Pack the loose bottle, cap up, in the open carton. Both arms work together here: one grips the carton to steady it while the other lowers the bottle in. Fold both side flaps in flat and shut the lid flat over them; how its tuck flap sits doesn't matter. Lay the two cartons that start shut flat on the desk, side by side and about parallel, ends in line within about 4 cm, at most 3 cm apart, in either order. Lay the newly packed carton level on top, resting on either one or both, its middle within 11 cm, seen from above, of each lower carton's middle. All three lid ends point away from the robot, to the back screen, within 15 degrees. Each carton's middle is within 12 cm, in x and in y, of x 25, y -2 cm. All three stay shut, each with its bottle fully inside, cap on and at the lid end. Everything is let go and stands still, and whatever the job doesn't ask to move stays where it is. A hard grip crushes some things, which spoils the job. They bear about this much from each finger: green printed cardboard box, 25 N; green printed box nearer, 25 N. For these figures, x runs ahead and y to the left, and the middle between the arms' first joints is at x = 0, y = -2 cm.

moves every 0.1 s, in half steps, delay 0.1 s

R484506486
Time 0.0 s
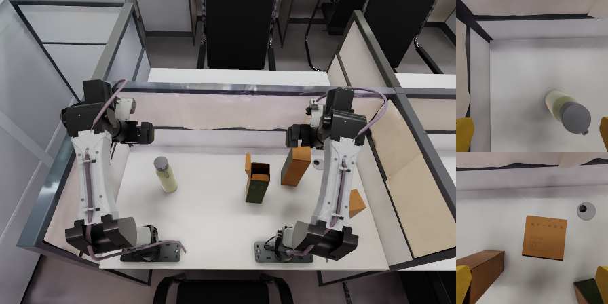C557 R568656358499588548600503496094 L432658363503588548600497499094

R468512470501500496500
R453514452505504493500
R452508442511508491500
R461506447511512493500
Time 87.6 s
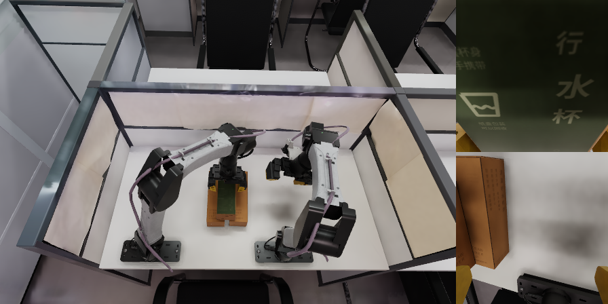C557 R554693342469595503595531499093 L506707339498597475600501499086

hold
L501470506508500497509
L505444507515500494509
L502426512521500491500
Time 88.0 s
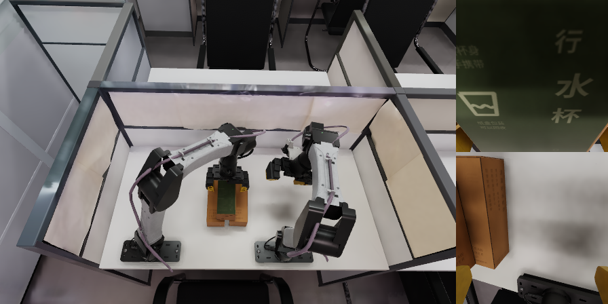C557 R554693342469595503595531499093 L507705339499597475600501500094

L494412513527500490500
L464422517529498490500
L438438520529496490500
L422454518525496493500
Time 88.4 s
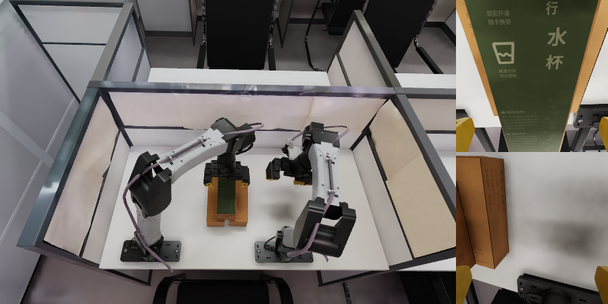C557 R554693342469595503595531499093 L502695339506599485600495502094

L410462522525496493500
L410464522527500492500
L414462519527502492500
L416458519529504490500
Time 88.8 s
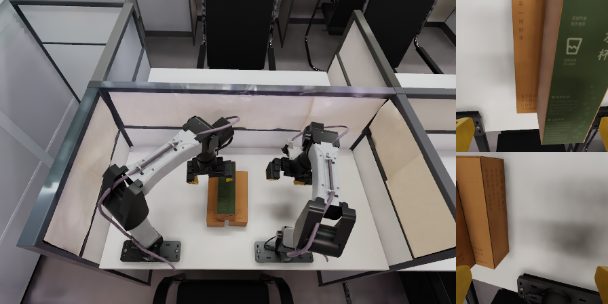C557 R554693342469595503595531499093 L489690341512599496599488507094

L414460519529506490500
L415462517529506492500
L425466514527508492500
L437472510524508495500
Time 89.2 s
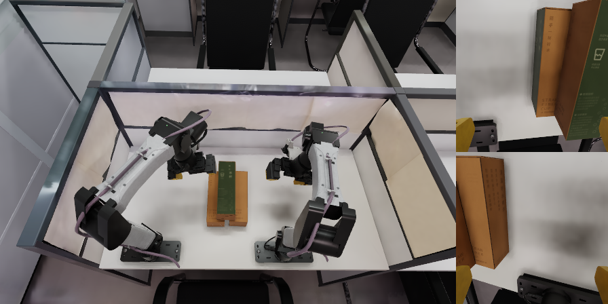C557 R554693342469595503595531499093 L476684344519598508598481508094

L446476507520508495500
L456480506518508498500
L464482505514510496500
L470484504512510498500
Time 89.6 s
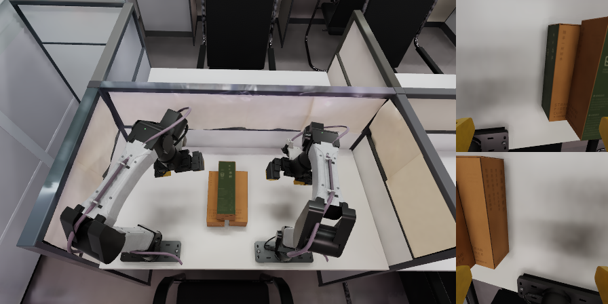C557 R554693342469595503595531499093 L469681345521597515597478506094

L476488503510510499500
L478488501510510499500
L478490499510508497500
L478490499510508497500
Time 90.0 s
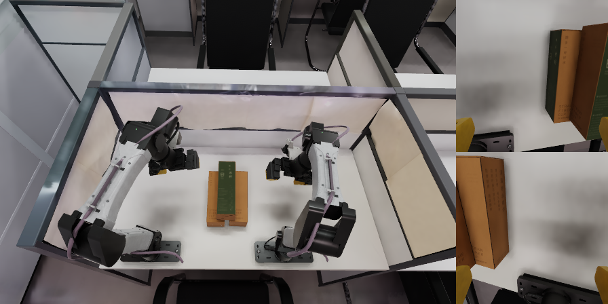C557 R554693342469595503595531499093 L467680346523596517597476505094

L480490499508508499500
L486492498508508499500
L492494497506508501500
L494494497506508501500
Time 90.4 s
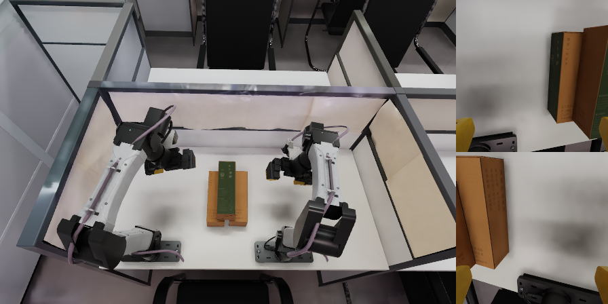C557 R554693342469595503595531499093 L465680346524595518597475503094

L494494497504506501500
L494494497504504501500
L494494497504504501500
L496494497
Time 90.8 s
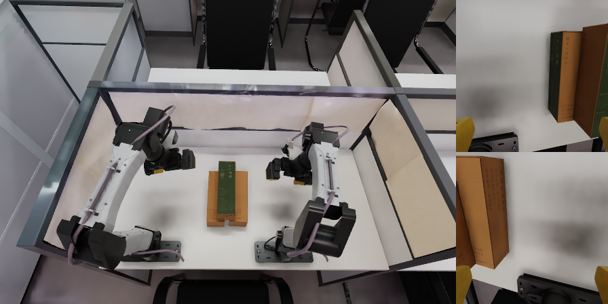C557 R554693342469595503595531499093 L465680346525595518597475501094

L496496499
hold
hold
hold
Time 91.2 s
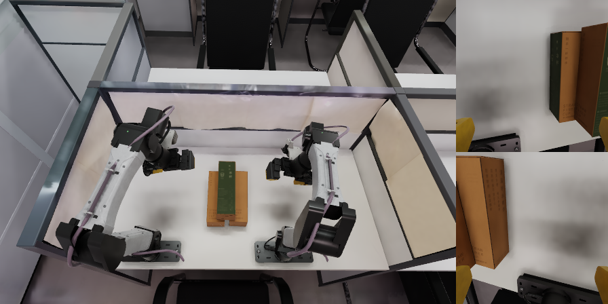C557 R554693342469595503595531499093 L464679346525595519597475500094

hold
hold
hold
hold
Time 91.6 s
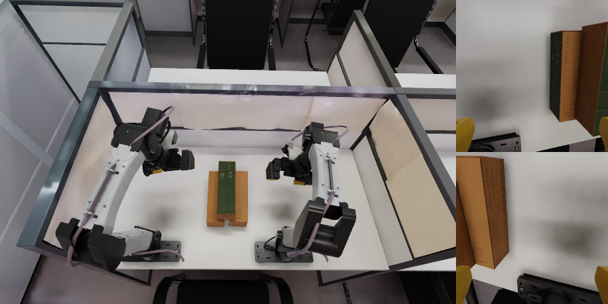C557 R554693342469595503595531499093 L464679346525595519597475500094

hold
hold
hold
hold
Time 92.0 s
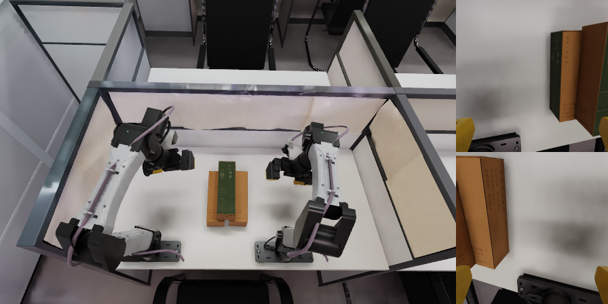C557 R554693342469595503595531499093 L464679346525595519597475500094

hold
hold
hold
hold
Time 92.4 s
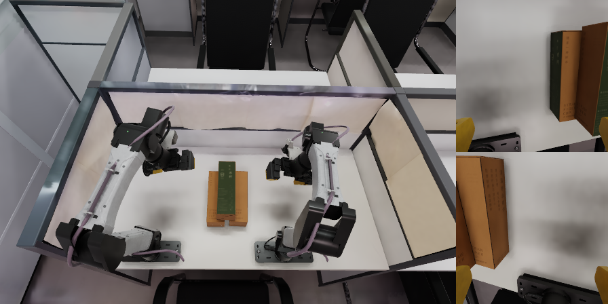C557 R554693342469595503595531499093 L464679346525595519597475500094

done
